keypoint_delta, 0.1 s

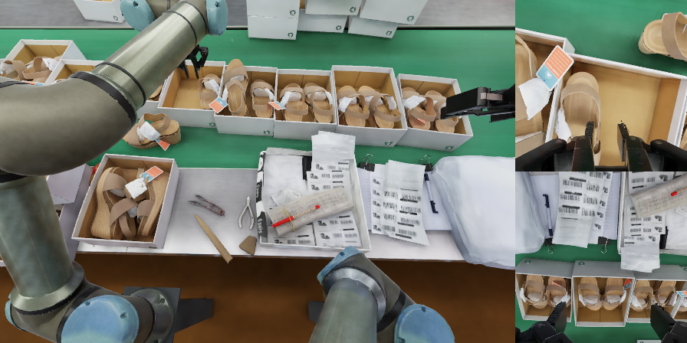R 380 351 295, 1 89 46, -100 -1 5, 87. L -232 576 675, -4 100 -1, -99 -4 -10, 27. Camera 757, -1 89 46, 100 1 0

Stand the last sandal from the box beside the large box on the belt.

L509500512496500506506499500
